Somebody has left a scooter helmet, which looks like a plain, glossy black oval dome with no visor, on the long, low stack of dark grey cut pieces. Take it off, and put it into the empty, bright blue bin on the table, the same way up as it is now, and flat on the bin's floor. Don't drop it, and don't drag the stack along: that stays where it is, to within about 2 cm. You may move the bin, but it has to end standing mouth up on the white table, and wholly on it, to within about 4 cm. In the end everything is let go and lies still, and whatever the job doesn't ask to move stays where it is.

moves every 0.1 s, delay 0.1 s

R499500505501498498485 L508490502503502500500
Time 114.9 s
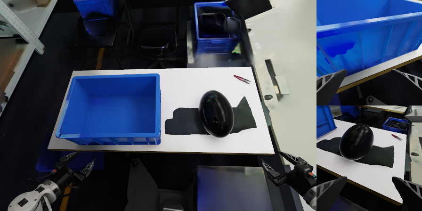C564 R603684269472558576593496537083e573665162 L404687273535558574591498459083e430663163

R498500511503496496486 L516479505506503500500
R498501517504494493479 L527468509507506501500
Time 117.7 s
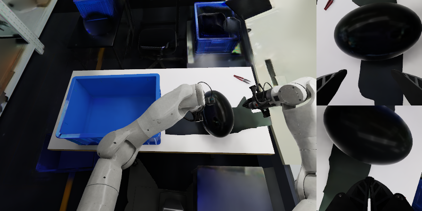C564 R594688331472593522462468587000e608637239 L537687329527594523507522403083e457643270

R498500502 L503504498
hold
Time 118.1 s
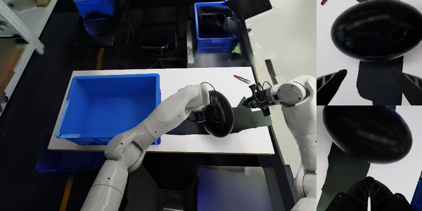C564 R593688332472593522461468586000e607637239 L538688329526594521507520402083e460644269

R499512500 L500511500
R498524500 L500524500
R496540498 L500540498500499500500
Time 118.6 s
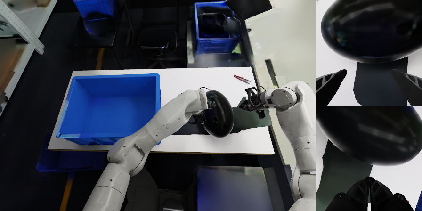C564 R592701332472593522460468586000e606640239 L539701329526594523507521403083e462651265

R492537497 L506536499500500500500
R491524498 L510524500
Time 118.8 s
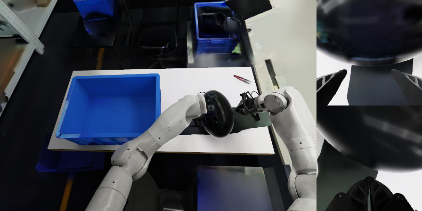C564 R590709332473594522459468586000e605641239 L540709329527594523507522403083e465653262

R491516497 L511516500
R491507499 L510507501
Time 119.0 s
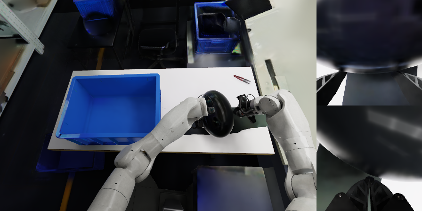C564 R589712332473594521459469586000e604643239 L543712329527594523507522403083e468654261

R489502499 L507503501
R489499500501499501500 L508498499500501499500
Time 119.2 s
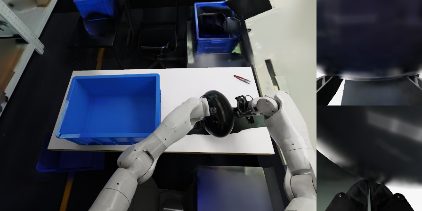C564 R587713331473594521460469586000e604643239 L544713330526594523508521403083e470653261

R490500500501498502500 L509497497e506503495
R488499501501498503500 L510496496500502498500e506504495
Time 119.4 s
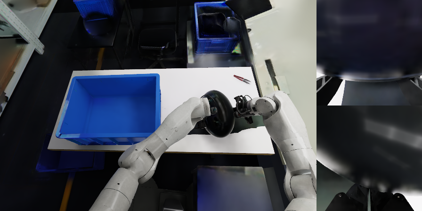C564 R586713331473594521459469586000e604643239 L544713330526594523508522403083e471653261

R485499502501498503500 L512495493499503497500
R483499502501498503500 L513494492499503497500
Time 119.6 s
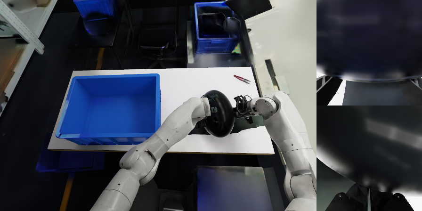C564 R586713331473594521459469586000e604643239 L544713330526594523508522403083e471654260

R482498502501497504500 L514494492499503497500
R482498502501497504500 L514494492500503497500
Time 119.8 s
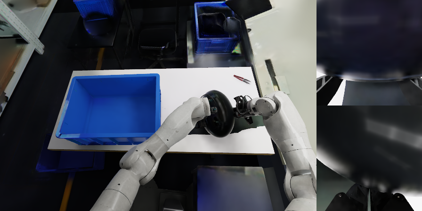C564 R586713331473594521459469586000e604643239 L544713330526594523508522403083e471654260

R482498502501498504500 L514494492500503497500
R482498502501498504500 L514494493500503497500
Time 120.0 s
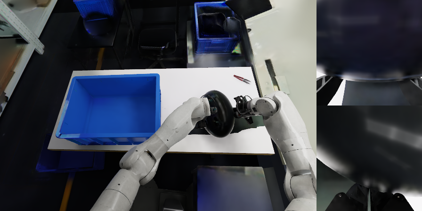C564 R586713331473594521459469586000e604643239 L545713330526594523508522403083e471654260

R482498503501497504500 L513494493499503497500
R482498503501497504500 L513494493499503497500
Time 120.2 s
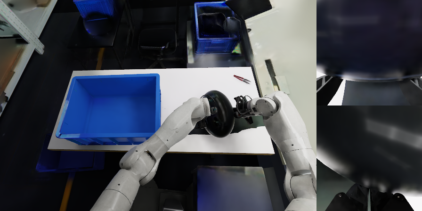C564 R586713331473594521459469586000e604643239 L545713330527594523508522403083e471654260

R482498502501498504500 L513494493499503497500
R482498502501498504500 L513494493500503498500
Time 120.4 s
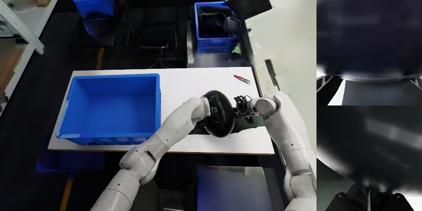C564 R586713331473594521459469586000e604644239 L545713330527594523508522403083e471654260

R482498502501498504500 L513494493500503498500
R481492503501497504500 L514489493500503497500
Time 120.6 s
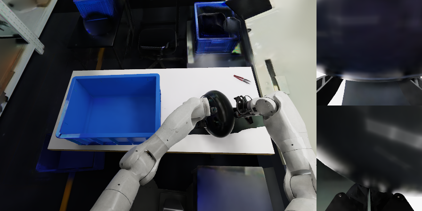C564 R586713331473594521459469586000e604643239 L545713330527594523508522403083e471654260

R480487503502497504500 L515483494500503497500
R480475504502497504500 L514472495500503497500
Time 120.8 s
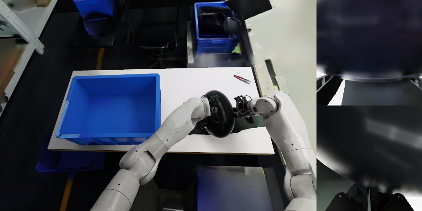C564 R587712331473594521459469586000e604643239 L545712329527594522508521403083e471653260

R479465505502497505500 L513463495501503497500
R479458506503497505500 L512456497502503498500
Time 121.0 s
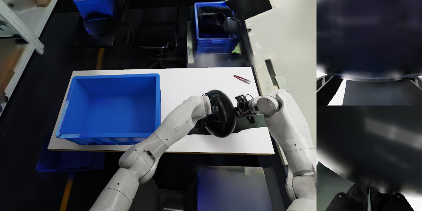C564 R587706330473594520459470586000e605641238 L545706329527594522508520402083e470652262

R480456505503497505500 L512454496501503498500
R480464505503497504500 L512462496501503498500
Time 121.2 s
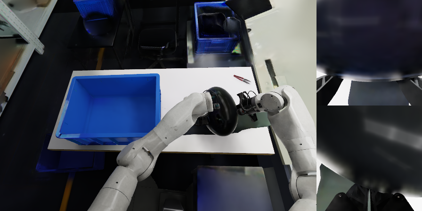C564 R587699330473594520459470586000e607639238 L545698329527594522508520402083e469649264

R480472505502497504500 L511472496501503498500
R479484503502497505500e503491503 L511484494501503498500
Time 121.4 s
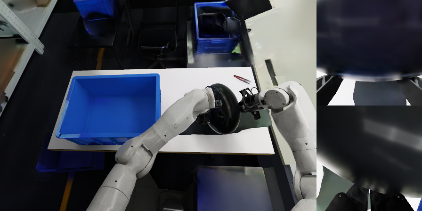C564 R587694330473594520459470586000e608638238 L545694329527594522508521402083e469647266

R479490505503497505500e502493502 L511489495501503498500
R480495503502496504500 L511493494500503498500
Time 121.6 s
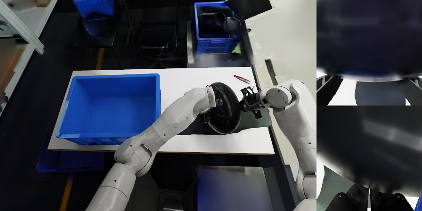C564 R587693331473594521459469586000e608636238 L545693330527594523507521403083e468647266

R480494504502497504500 L511493494500503498500
R480494504502497504500 L511493494500502498500
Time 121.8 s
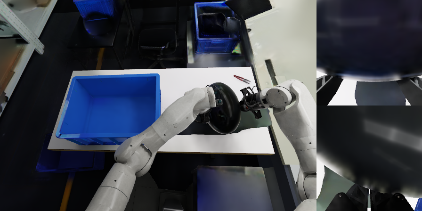C564 R587693331473594521459469586000e608636238 L545693330527594523508521403083e468647266

R480494504502497505500 L511493494500502497500
R480494504502497505500 L511493494500503497500
R480495503502497504500 L511493494500503498500
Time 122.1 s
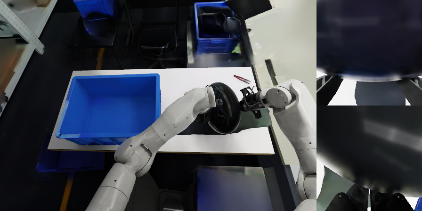C564 R587693331473594521459469586000e608636238 L545693330527594522508521403083e468647266

R480495503502497504500 L512493494500503498500
R480495504502497504500 L512493494500503498500
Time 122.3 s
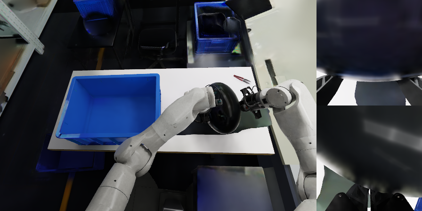C564 R587693331473594521459469586000e608636238 L545693330527594522508521403083e468647266

R481495503501497504500 L512493493500503498500
R481495503501497504500 L512493493500502498500
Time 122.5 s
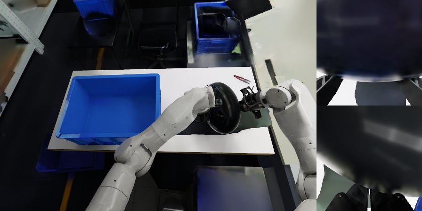C564 R587693331473594521459469586000e608636238 L545693330527594522507521403083e468647266

R481495503502497505500 L512493493500502497500
R481496503502497505500 L513493494500503497500
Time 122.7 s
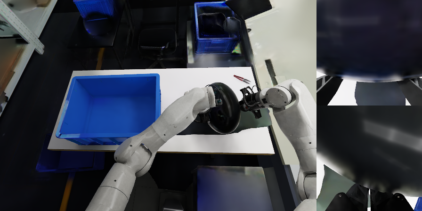C564 R587693331473594521459469586000e608636238 L545693330527594522508521403083e468647266

R481496503502497505500 L512493494501503498500
R480495504502497504500 L512493494501503498500
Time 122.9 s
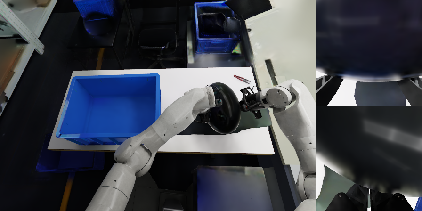C564 R587693331473594521459469586000e608636238 L545693330527594522508521403083e468647266

R480495504502497504500 L512492494500503498500
R480495504502497505500 L512492494500503498500
R480495504502497504500 L512493494500503497500
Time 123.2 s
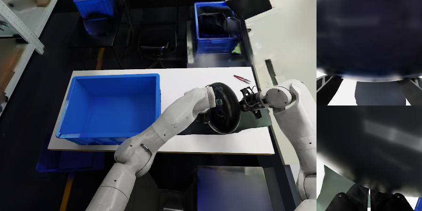C564 R587693331473594521459469586000e608636238 L545693330527594522507521403083e468647266

R481495503501497504500 L512493494500502497500
R481495503501497504500 L512493493500502498500
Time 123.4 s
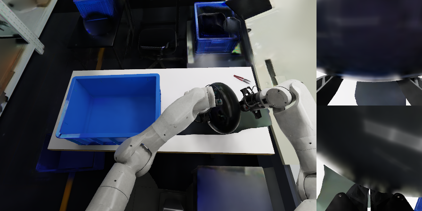C564 R587693331473594521459469586000e608636238 L545693330527594522508521403083e468647266

R480495504502497505500 L512493494500503498500
R481496503502497505500 L512493494501503498500
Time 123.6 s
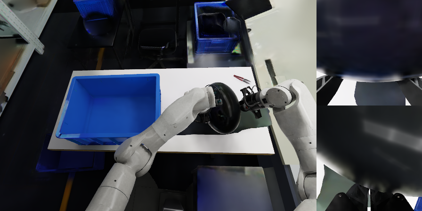C564 R587693331473594521459469586000e608636238 L545693330527594522508521403083e468647266

R481496503502497505500 L512493493500503498500
R481495503501497504500 L512493493500503497500
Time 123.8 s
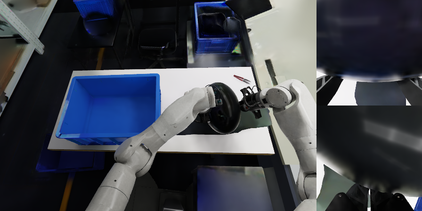C564 R587693331473594521459469586000e608636238 L545693330527594522508521403083e468647266

R480495503501497504500 L512493494500503497500
R480495504502497505500 L512493494500503498500
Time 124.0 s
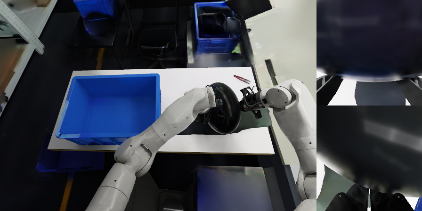C564 R587693331473594521459469586000e608636238 L545693330527594522507521403083e468647266

R480495504502497505500 L511493494500502498500
R480495504502497505500 L511493494500502498500
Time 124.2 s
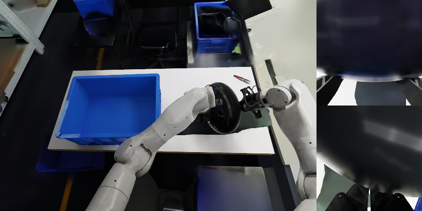C564 R587693331473594521459469586000e608636238 L545693330527594522508521403083e468647266

R480496503502497504500 L512493493500503498500
R480496503502497504500 L512493494501503498500
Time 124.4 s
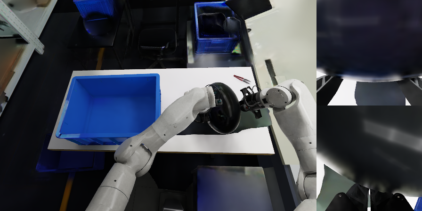C564 R587693331473594521459469586000e608636238 L545693330527594522508521403083e468647266

R480495503502497505500 L512493494501503498500
R481495504502497505500 L512493494500503498500
R480495504502497504500 L512493494500503498500
R480495504501497504500 L512493494500503497500
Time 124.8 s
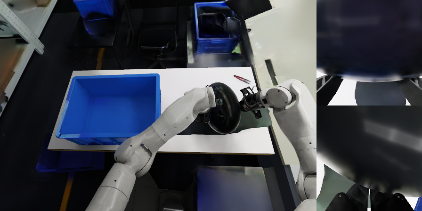C564 R587693331473594521459469586000e608636238 L545693330527594522507521403083e468647266

R472490503501499504500 L504488496500505497500
R464485503502501505500 L496483498500507498500
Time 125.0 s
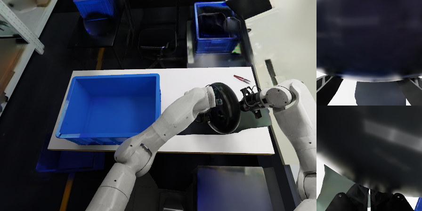C564 R586693331474594521460470587000e608636238 L544692330527594522506521402083e467646267

R452474502502501505500 L484474500500507498500
R446468501501502504500 L477468500500508498500
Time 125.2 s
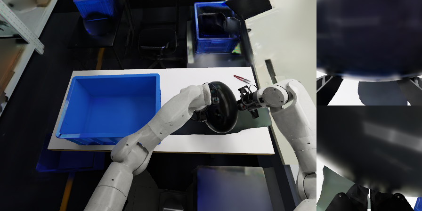C564 R580690330474594521464470588000e608636239 L538689331528594520503521402083e462645268

R438460502502501504500e496489513 L469462501500508498500
R436458501502500503500e495486517 L466459500500507497500e458479512
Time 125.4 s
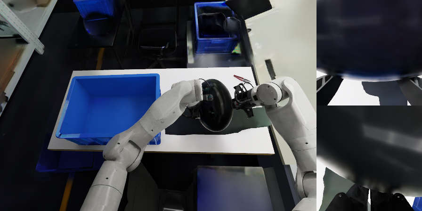C564 R571683330474594522468470590000e607634241 L529682333528594519499520402083e454643270

R435457500502499502500 L465459498500506497500e453472511
R433458500502498503500 L462461498501506499500
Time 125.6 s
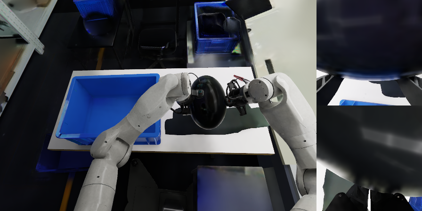C564 R562675330476594523471470591000e606632245 L520675334530594518497520402083e444638272

R433461499502498503500 L461463498501506499500
R433463499502499502500e482483527 L461465497501506499500
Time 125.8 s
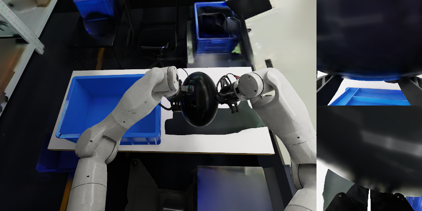C564 R551669330476594523472470591000e602630250 L509668335530594518494520402083e434632273

R432466499503499502500e480479528 L459469497500506499500
R432468498503498502500 L458472498500506499500
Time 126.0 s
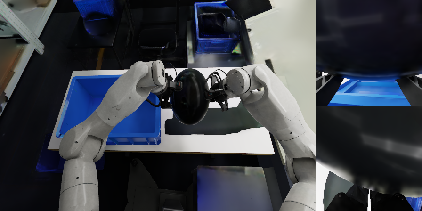C564 R540663330476594524475470592000e598627255 L498662335531594517492521402083e425626271

R430473498502499502500 L457478498500506499500
R430477497502500502500 L456482497500506498500
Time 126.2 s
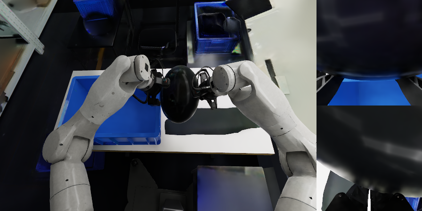C564 R528658330477594526476469592000e593624260 L486657337530594517490521403083e417622269

R429485497502500502500e464482525 L456489497500506498500
R430491497502500501500e462481524 L457494498500506498500
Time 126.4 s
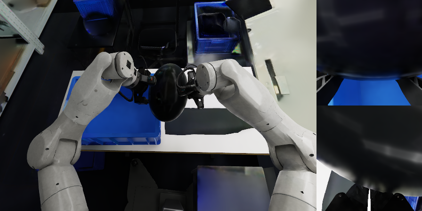C564 R515656330477594526479469593000e586621265 L473655337531594517487522403083e411619265

R431499497502500501500 L458502498499507498500
R431504497502501502500 L458508499499507498500
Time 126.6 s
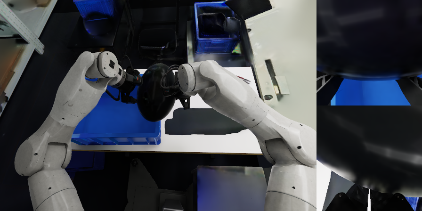C564 R503657330478594527480469593000e578619269 L461656338531594516484522404083e405618261

R434513497502501501500 L462517499499507497500
R437519497502501501500e455500511 L465524500499506496500e485500485
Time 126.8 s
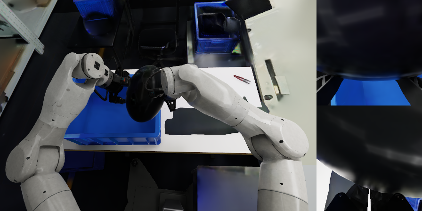C564 R491660329479594528483468593000e569619272 L450660339531594516481522404083e401618257

R441528497502501502500e458506506 L470531499499506496500e488500488
R444531497502501502500 L474534500500506497500
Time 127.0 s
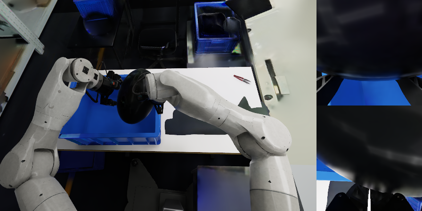C564 R480667329479593529485468594000e560621274 L439666340532594515479523405083e398619254

R449537496501501502500 L479541499499506497500
R451540496501501502500 L482545500499506497500
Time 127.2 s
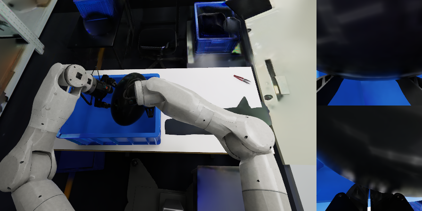C564 R472676329480594529488468594000e552625273 L431675341532594515477523405083e397621253

R455543495 L487548500499506497500
R458544495501500502500 L490551500499506497500
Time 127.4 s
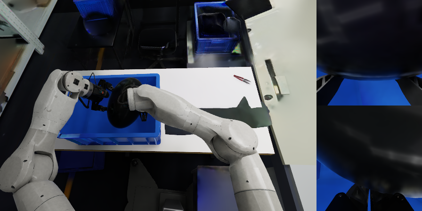C564 R464686329481594529490468594000e544631272 L424685341532594514475523406083e398623252

R464543496 L497549500499506496500
R467539496502499502500 L501546500499505497500
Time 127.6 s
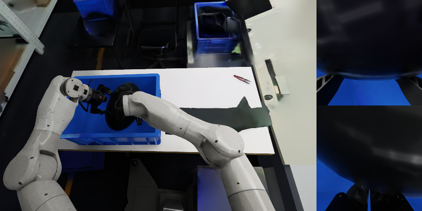C564 R459697328482594529491469595000e537636269 L419696341533593513473523406083e399626253

R473531497502499503500 L507540500499504497500
R476525496501498503500 L510535499499504497500
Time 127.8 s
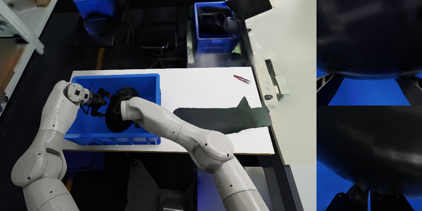C564 R457706328482594530492469595000e532639266 L416704341533594512472522406083e402629255

R479516497501497503500 L513526500500504497500
R481510497502497503500 L515520500500503497500
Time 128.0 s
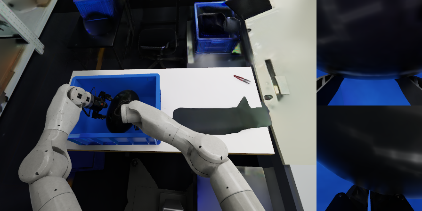C564 R455712327483594529492469595000e530641264 L415710341533594512472522407083e404631256

R483503499502498503500e490507492 L517513501500503497500
R483499498502497504500 L517509501500504497500
